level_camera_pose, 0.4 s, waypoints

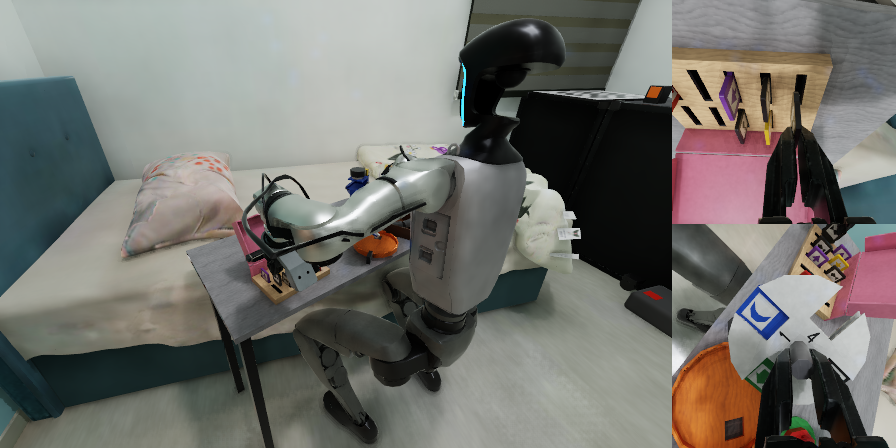R 80 356 675, -62 62 -49, -78 -53 33, 15. L -136 412 514, -19 94 27, -75 4 -66, 4. Camera 563, 0 49 87, 100 0 0
R520589419438562451422447533015 L466603379481594527425504434004

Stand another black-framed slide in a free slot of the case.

R520589419438562451422447533000 L465604378480594526426503433000
